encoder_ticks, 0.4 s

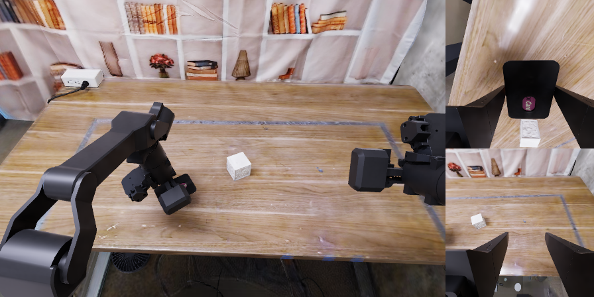R joints 0 69 73 -43 0 1, 350 -251 290, 78 0 -63, -1 -100 -2, 50. L joints -9 121 100 -62 7 -130, 427 162 76, 10 -14 -99, 86 52 1, 60. Camera 50 28 644, 68 1 -73, 2 -100 0
2045,2828,2876,1557,2044,2061,50,1950,3426,3188,1338,2128,567,60

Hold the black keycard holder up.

2045,2828,2876,1557,2044,2061,50,1946,3427,3226,1308,2175,840,20
